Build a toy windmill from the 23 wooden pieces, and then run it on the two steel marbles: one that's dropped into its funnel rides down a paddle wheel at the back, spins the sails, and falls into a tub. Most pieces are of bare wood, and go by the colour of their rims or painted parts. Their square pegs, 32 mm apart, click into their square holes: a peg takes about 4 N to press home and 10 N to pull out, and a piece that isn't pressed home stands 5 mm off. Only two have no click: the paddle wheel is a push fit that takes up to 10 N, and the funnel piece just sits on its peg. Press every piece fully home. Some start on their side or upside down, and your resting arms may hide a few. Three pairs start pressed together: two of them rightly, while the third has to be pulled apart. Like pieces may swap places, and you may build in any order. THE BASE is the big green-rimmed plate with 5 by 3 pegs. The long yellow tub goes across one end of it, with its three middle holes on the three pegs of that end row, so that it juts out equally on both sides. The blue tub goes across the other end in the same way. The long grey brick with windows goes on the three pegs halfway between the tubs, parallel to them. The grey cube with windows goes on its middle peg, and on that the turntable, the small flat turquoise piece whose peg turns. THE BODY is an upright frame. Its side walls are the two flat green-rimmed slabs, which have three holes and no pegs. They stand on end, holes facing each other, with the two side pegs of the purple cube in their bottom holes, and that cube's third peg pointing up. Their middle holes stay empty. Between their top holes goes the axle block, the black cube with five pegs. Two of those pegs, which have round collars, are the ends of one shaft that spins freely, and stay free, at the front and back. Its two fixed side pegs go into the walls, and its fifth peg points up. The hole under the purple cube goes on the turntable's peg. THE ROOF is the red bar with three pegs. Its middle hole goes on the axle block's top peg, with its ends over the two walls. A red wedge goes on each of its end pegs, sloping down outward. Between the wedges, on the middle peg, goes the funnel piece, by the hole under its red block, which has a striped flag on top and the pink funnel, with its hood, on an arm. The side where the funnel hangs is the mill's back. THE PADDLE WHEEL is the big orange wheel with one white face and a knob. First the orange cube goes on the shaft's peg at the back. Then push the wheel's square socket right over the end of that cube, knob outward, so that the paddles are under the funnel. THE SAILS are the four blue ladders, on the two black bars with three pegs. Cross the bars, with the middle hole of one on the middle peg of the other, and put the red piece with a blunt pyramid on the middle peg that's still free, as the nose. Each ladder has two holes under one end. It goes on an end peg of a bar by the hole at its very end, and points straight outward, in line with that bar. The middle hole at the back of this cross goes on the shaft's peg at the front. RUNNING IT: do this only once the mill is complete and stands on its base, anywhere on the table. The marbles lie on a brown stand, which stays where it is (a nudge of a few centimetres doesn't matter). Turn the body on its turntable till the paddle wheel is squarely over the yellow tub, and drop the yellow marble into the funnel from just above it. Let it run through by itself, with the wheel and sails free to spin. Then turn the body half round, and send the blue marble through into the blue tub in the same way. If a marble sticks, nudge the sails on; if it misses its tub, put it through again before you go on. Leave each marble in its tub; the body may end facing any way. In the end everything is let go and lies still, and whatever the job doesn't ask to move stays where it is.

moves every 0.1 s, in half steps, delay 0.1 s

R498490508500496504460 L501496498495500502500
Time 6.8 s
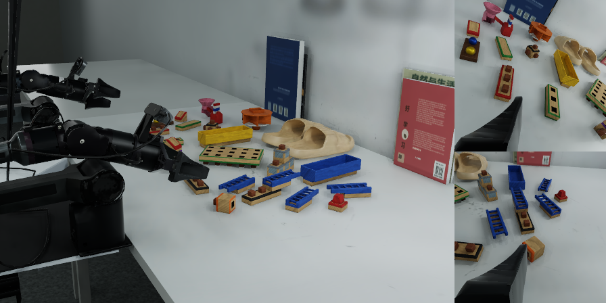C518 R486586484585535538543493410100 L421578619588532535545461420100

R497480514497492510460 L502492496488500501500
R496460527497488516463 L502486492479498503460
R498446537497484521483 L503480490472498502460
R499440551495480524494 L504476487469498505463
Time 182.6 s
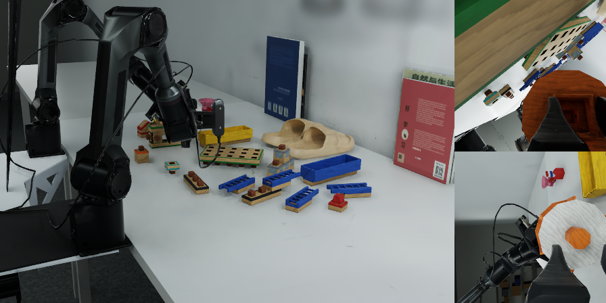C518 R473582574499513599498599487040 L472588596564541436569432525038

L498494499
hold
hold
hold
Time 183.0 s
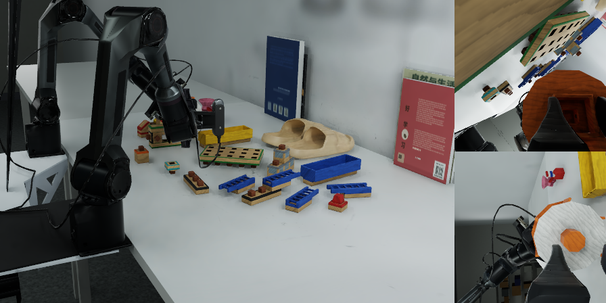C518 R473582574499513599498599487040 L472587596565540435568431525038

R500504518497502501500
R498508532
R498508535
R502508532
R504504529
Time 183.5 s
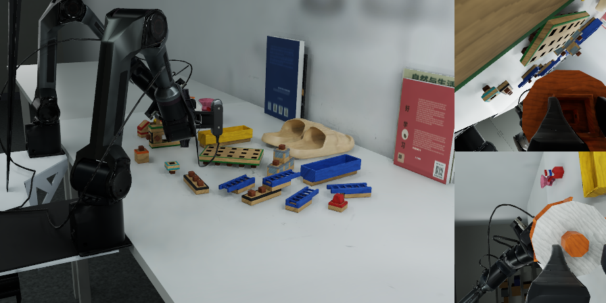C518 R472584579499514599498599486040 L472587596564541435568432525038

R504504524
R504502520
R505502518
R504502520
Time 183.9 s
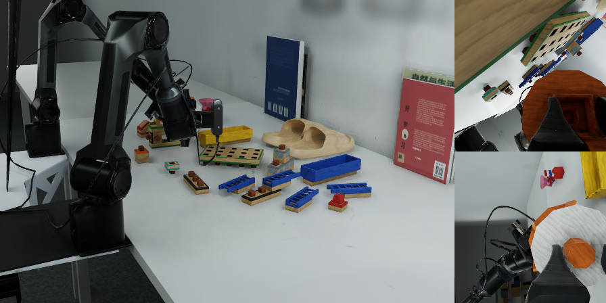C518 R472584582499514599498599486040 L472588596564541435569432525038

R503502517
R502500514
R504500511
R505500509
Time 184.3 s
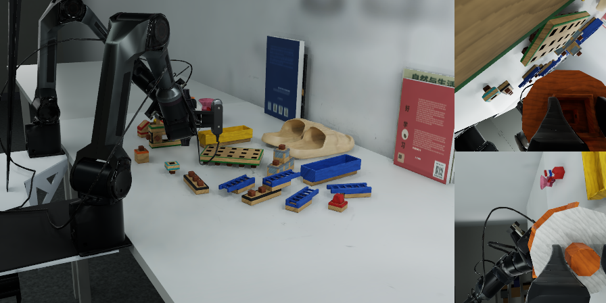C518 R472585585499514599498599486040 L472587596564541435568432525038

R504500504
R503500504499502502460
R503498504499502502460
R504500502499502502475
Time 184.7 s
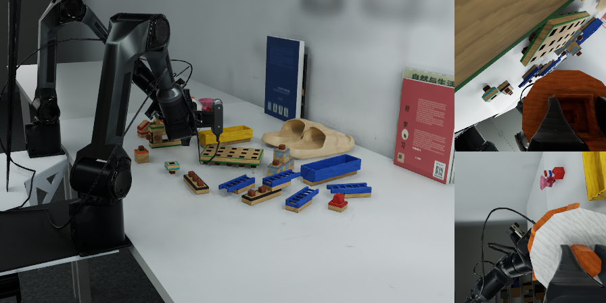C518 R472585585499514599498599486024 L472587596564541435568432525038

R504500502499502502477
R504500502499502502477
R502500501499502502477
hold
hold
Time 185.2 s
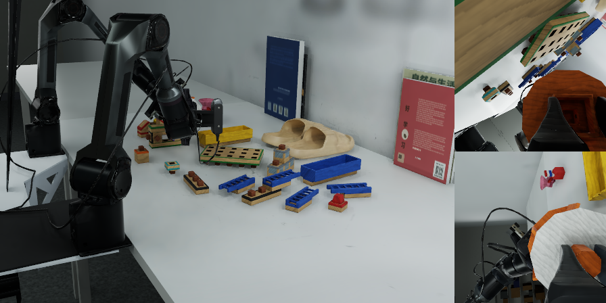C518 R472585585500515599498599485024 L472587597564541435568432525038

hold
hold
L503500499500498500514
L503500499500498500512
L501500498500500500511
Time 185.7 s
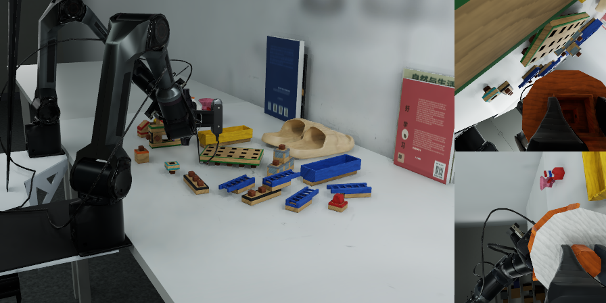C518 R473586585501516599496599484024 L472587597565540435568431525048

R497492501
R496490500504496496490
R496490500504496496490
R495490502504496497490
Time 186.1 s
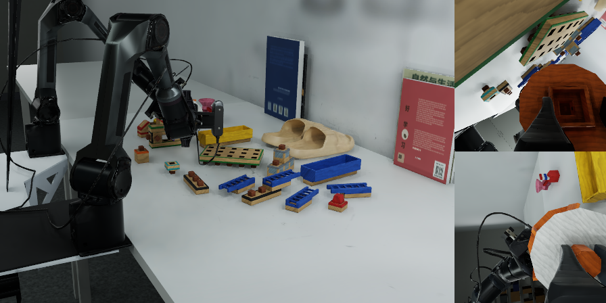C518 R473586585501517599496599483024 L472587596565540435568431525049

R495492502
R496494500 L489496513
R497494501 L478488522
R500496500 L464474540500498500500
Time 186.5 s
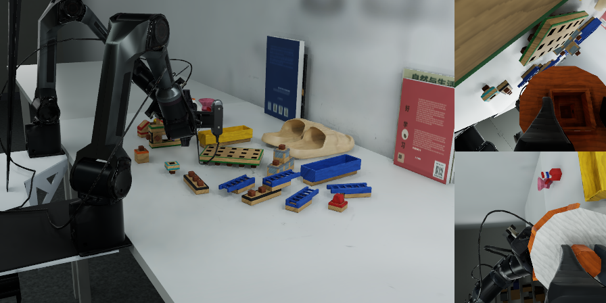C518 R472585585500516599496599484024 L472587597565540435568431525049

L455466551502498501500
R500496496500502496490 L461458561506494501500
R499496493496502494490 L471454564508492502500
R496498489494502490490 L480450568511490501500
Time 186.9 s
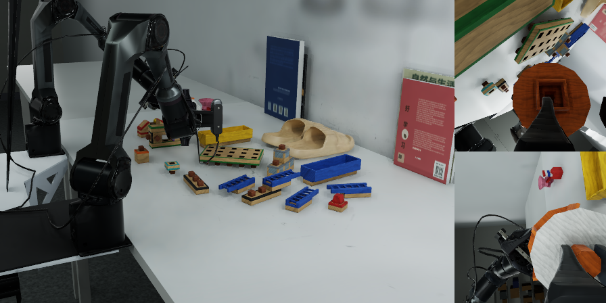C518 R472584585500515599498599485024 L467580606568541439567430527049

R495506482488502488490 L480450568513486502500
R494516477483504485490 L478450567513484502500
R491518473481504484490 L478450567512482504500
R490520466474504476490 L478454563512482504500
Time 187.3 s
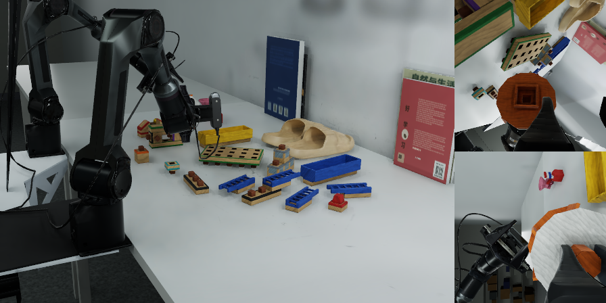C518 R471583583502519598507598480024 L464570619574545449564428528049

R491522460469504472490 L475456559512482504500
R491526464463502466490 L477466547509486504500
R493530470461502465490 L481476535509490504500
R495534478460500464490 L486488520505494503500
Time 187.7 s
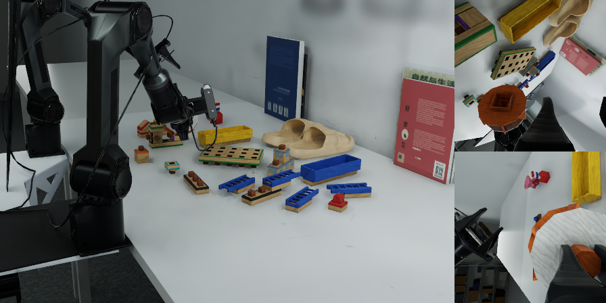C518 R470585578506534594525590466024 L462563628577548458562427530049

R496532485460500464490 L490498511
R497526492460496467490 L493502505
R494520495460494469490 L496502504
R489518495459492471490 L496502504
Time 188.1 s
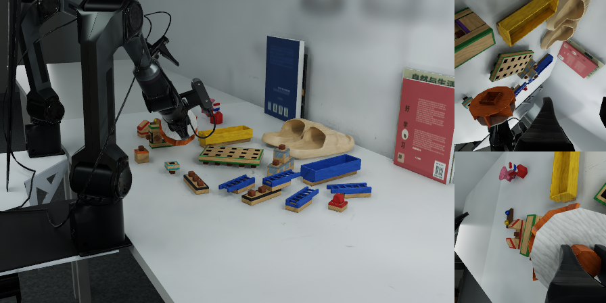C518 R469588576512551585543575450024 L461563629578548460561427530049

R486518493457490470490 L496502504
R480516490458488473490 L496502504
R477512489457486474490 L496502503
R470508488456484476490
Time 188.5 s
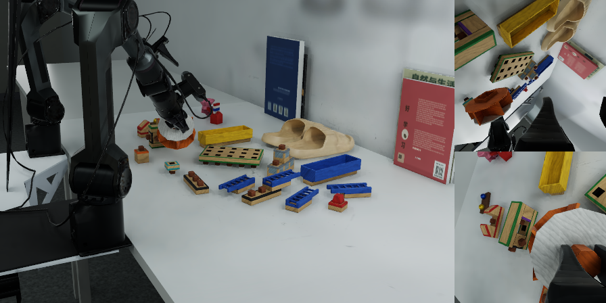C518 R467589575516565574559554440024 L461563629577549460562427530049

R465506485455480478490
R460504482455478482490
R458506481454476484490
R452506483453474486490
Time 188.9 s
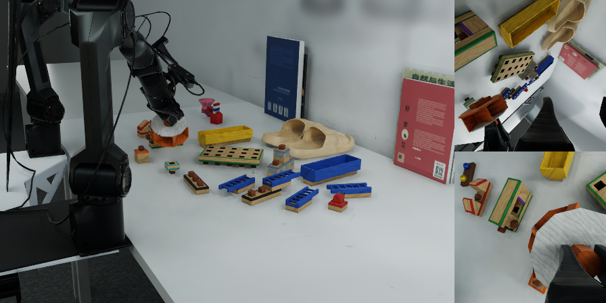C518 R462587575516576563571535439024 L461563629577549460562427530049

R450508484453472488490
R446508491452470490490
R445506498453470492490
R445508508456470494490
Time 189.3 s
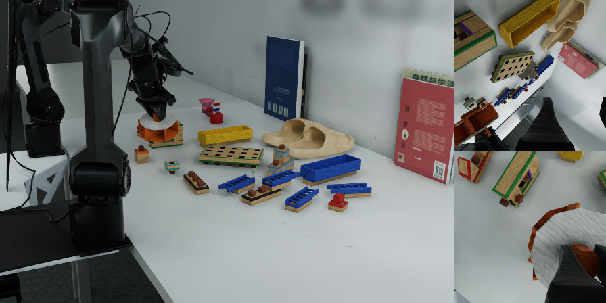C518 R454584575514588546584515447024 L461563629577549460562427530049

R449514513460470496490
R457516510465476498490
R465526503471480499490
R470530498475484501490
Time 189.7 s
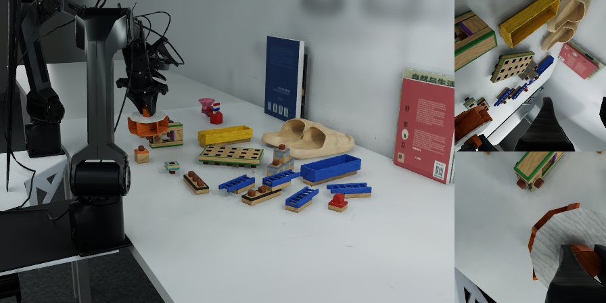C518 R448583580510593534591505459024 L461563629577549460562427530049

R473532496479488501490
R476530495481490502490
R482530491486494502490
R487532489487496503490
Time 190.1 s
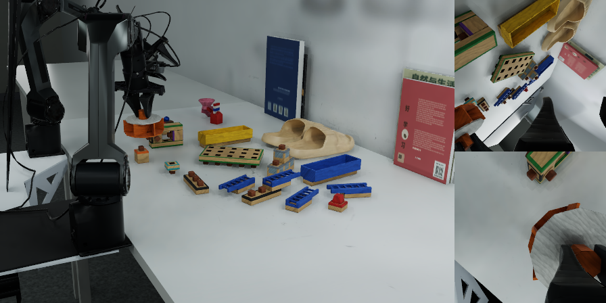C518 R446586581509595530593502464024 L461563629577549460562427530049

R491532487489498504490
R491534487490500502490
R491530487490500502490
R493526488490500502490
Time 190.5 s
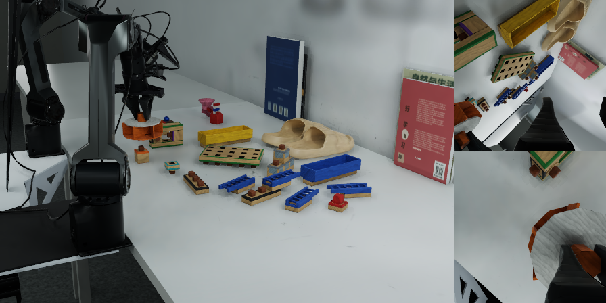C518 R445588581508595529594502465024 L461563629577549460562427530049

R493524488492500503490
R493522488492500503490
R493520488492500503490
R493520488492500503490
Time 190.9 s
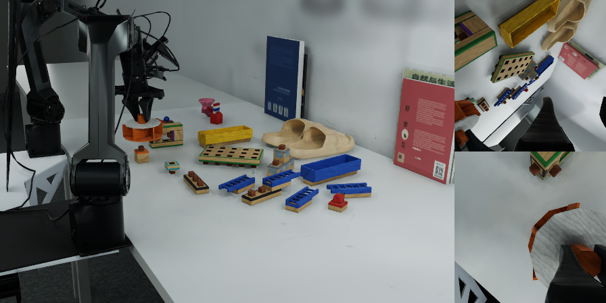C518 R445588581508595529594502465024 L461563629577549460562427530049

R495518488493500501490
R495514491493500501490
R496506494
R500502496
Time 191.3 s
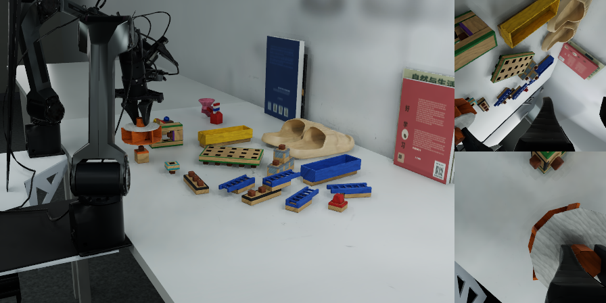C518 R445591579507596525594502465024 L461563629577549460562427530049

R500498500
R499496502
R499496502
R499496502
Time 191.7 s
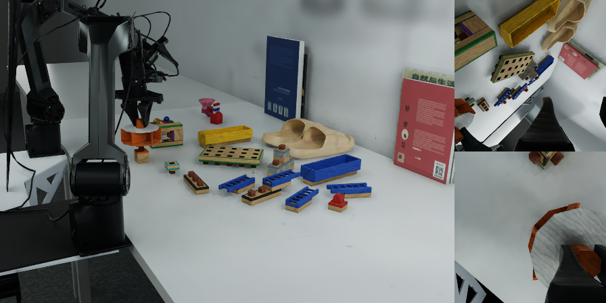C518 R445591579507597525594502465024 L461563629577549460562427530049

R501496503
hold
hold
hold
hold
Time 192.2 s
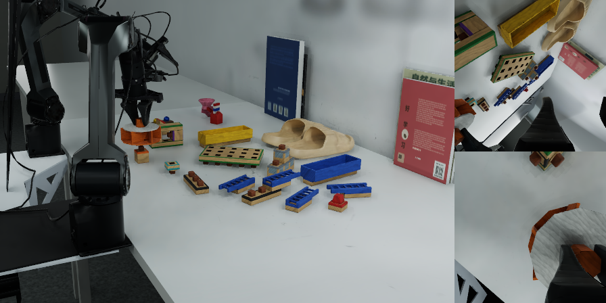C518 R444590579507597525594502465024 L461563629577549460562427530049

hold
R500506500
R500512500
R498518499
R497522501502498501490
R497520501
R499516502
R499514502
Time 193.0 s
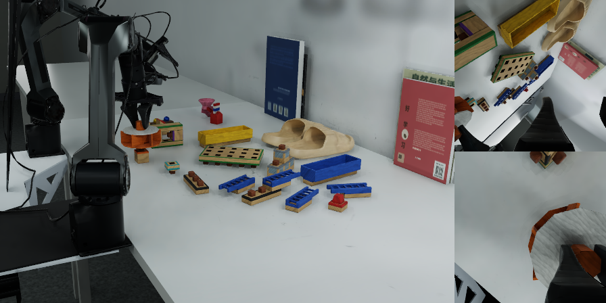C518 R444592579507597525594502465024 L461563629577549460562427530049

R500512500
R500512500
R500510500
R500508500
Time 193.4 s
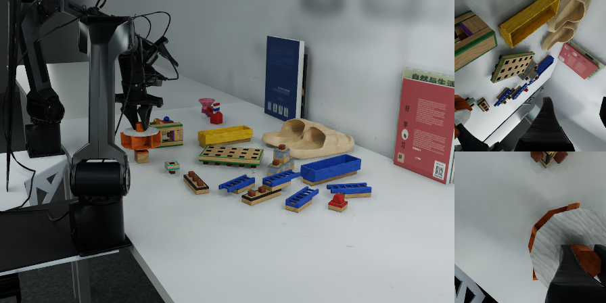C518 R444593579507596525594502466024 L461563629577549460562427530049

R498508499
R500508500
R500506500
hold
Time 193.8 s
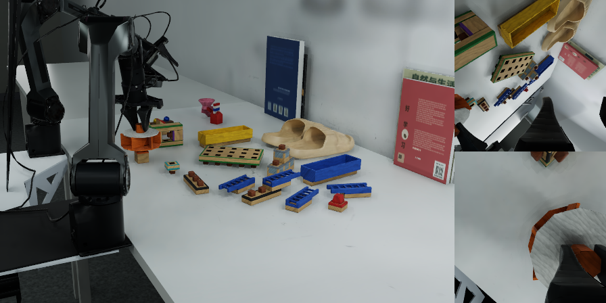C518 R444594579507596526594502466024 L461563629577549460562427530049

hold
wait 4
R500504500
R500504500
R500506500
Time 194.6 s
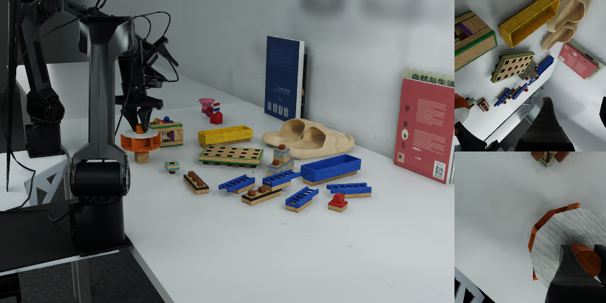C518 R444595579507596526594503466024 L461563629577549460562427530049

R500506500
R500508500
R500508500
R499522493493500501490
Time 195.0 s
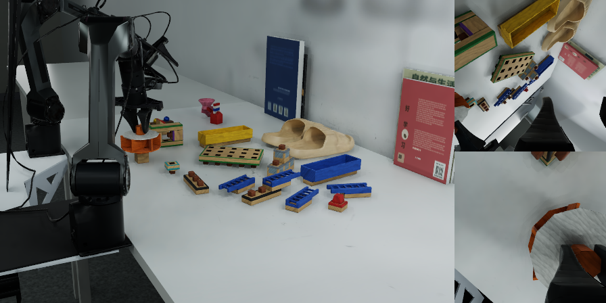C518 R444596579507596526594503466024 L461563629577549460562427530049

R500534487488500501490
R501542480487500500490
R501544476485500499490
R500554469480502499490
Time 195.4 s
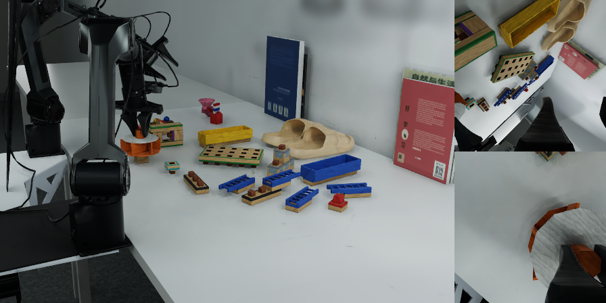C518 R444598579506597524594502466024 L461563629577549460562427530049

R501562462478502500490
R501556467480502499490
R502554468480502499490
R502566461476502499490
R501578453471502499490
R501576453471502499490
R502574456473502500490
R503572457474502498490
R503572457474502498490
R503572457474502498490
R503572457473502500490
R503548472482502500490
R501526489494500499490
R501510498498500499490
R501496507504500500490
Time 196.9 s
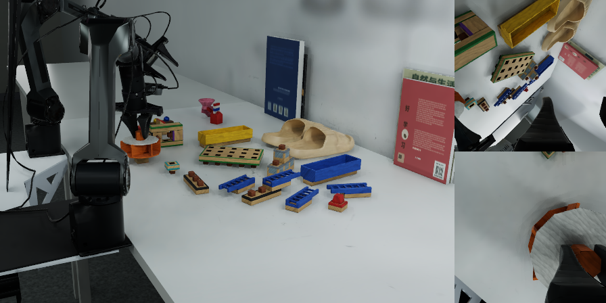C518 R444599579506597524594502466024 L461563629577549460562427530049

R502498505
R500500504
hold
hold
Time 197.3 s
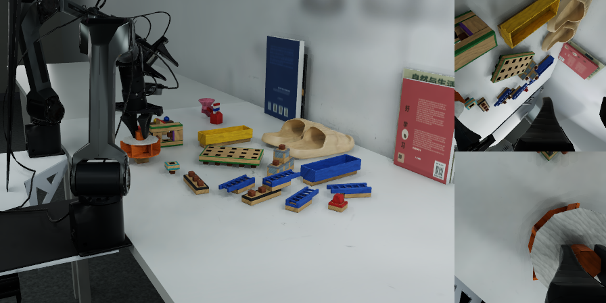C518 R444599579506597525594503466024 L461563629577549460562427530049

hold
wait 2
R500500500500500500514 L504504496504504500500
R500500500500500500509 L509508491509508500500
R500500500500500500507 L516514486516514499540
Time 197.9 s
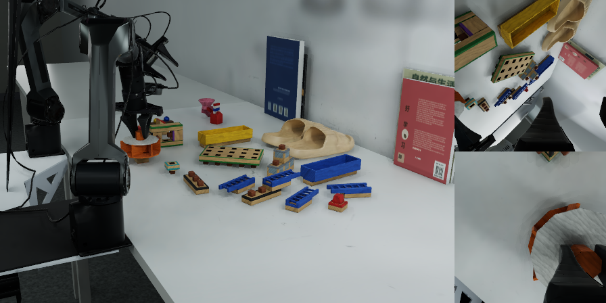C518 R444599579506597525594503466029 L461563629577549460562427529049

L523520480522518500540
R498484495 L529528477530522499535
R498468490 L535536475534526499516
R508444488502500496500 L537538471537528498506
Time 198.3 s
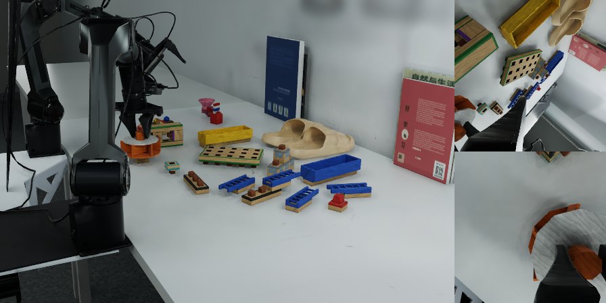C518 R444599579506597525594503466033 L464565624573554457563424512095

R518424486507498495500 L539540470539530497500
R546440498514496489500 L535536475535526497500
R572464507520492483500 L531532477532524498500
R590486511520490478500 L528530480527520500500
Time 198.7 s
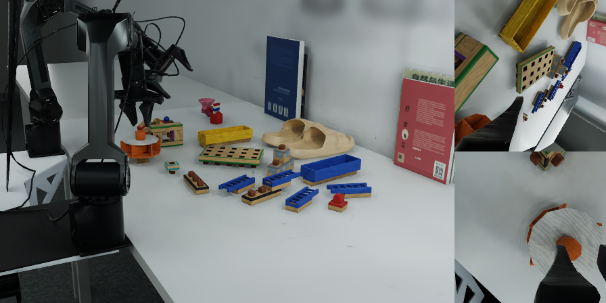C518 R448590579509595531595502468033 L469571618566561456561423484098

R598494510522488473500 L528530480527520500500
R598492510525486472500 L529532481530520499500
R587488509524488474500 L527530482527520500500
R589486504525486472500 L529530481530522499500
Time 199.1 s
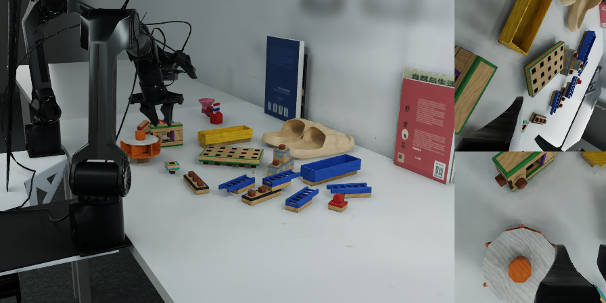C518 R463590580518589543596494473033 L472574613560567457558426465098

R589484499524482469500 L530532479530524499500
R574484499520484474500 L526528484525518499500
R572482493521482470489 L529530481528520498500
R575480488523480467489 L534532477533524496500
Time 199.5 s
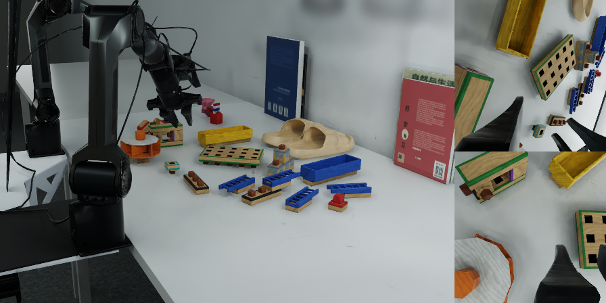C518 R475590580525580554597484480028 L476578609555573459552432449098

R578478478525476463494 L539534470538528496500
R573476474526474461500 L540534468538530494500
R560474469526472461500 L540534468538530494500
R548474466524470461500 L540532468539532493500
